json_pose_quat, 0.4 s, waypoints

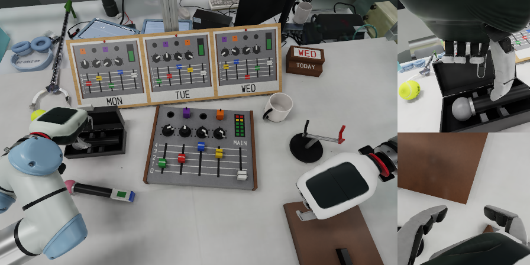R 208 -320 149, 0 0 -100, -26 97 0, 52, tips 30 97 209, 31 163 208, 11 102 144, -14 105 142, -31 108 141. L 545 351 85, 9 0 -100, 100 -1 9, 54, tips -33 87 216, -34 154 215, -14 98 148, 10 103 143, 26 109 141. Camera 157 -4 779, 46 -5 -89, -12 -99 0
{"right": {"position": [0.208, -0.320, 0.149], "rotation": [0.001, -0.130, 0.992, 0.000], "gripper": 0.052, "thumb": [0.030, 0.097, 0.209], "index": [0.031, 0.163, 0.208], "middle": [0.011, 0.102, 0.144], "ring": [-0.014, 0.105, 0.142], "little": [-0.031, 0.108, 0.141]}, "left": {"position": [0.545, 0.351, 0.085], "rotation": [0.030, 0.711, 0.702, 0.032], "gripper": 0.054, "thumb": [-0.033, 0.087, 0.216], "index": [-0.034, 0.154, 0.215], "middle": [-0.014, 0.098, 0.148], "ring": [0.010, 0.103, 0.143], "little": [0.026, 0.109, 0.141]}}

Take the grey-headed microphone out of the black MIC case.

{"right": {"rotation": [0.000, -0.129, 0.992, -0.001], "gripper": 0.053, "thumb": [0.030, 0.098, 0.208]}, "left": {"position": [0.548, 0.349, 0.074], "rotation": [0.030, 0.714, 0.699, 0.032], "gripper": 0.045, "thumb": [-0.032, 0.089, 0.215], "index": [-0.034, 0.151, 0.215]}}
